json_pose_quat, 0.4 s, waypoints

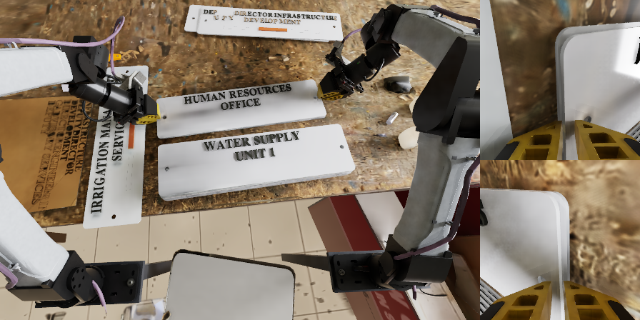R 454 -258 19, -7 58 -81, 7 -81 -59, 8. L 398 208 18, 6 -59 -81, 12 -80 59, 9. Camera 54 4 554, 36 -3 -93, -4 -100 2
{"right": {"position": [0.454, -0.258, 0.019], "rotation": [0.309, -0.950, -0.046, 0.024], "gripper": 0.008}, "left": {"position": [0.398, 0.208, 0.018], "rotation": [0.311, 0.948, 0.066, 0.012], "gripper": 0.009}}

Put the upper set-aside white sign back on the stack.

{"right": {"position": [0.452, -0.249, 0.039], "rotation": [0.307, -0.950, -0.052, 0.026]}, "left": {"position": [0.397, 0.201, 0.039], "rotation": [0.309, 0.949, 0.062, 0.013], "gripper": 0.007}}
